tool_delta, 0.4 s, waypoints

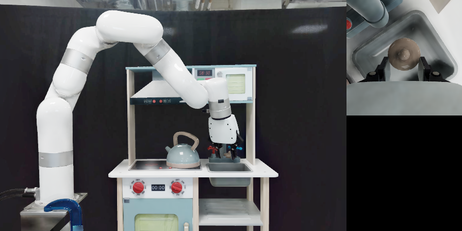R 203 198 1091, 19 94 27, 81 0 -59, 43. Camera 248, 0 4 100, 100 1 0

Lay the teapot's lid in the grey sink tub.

R479502580499497500493
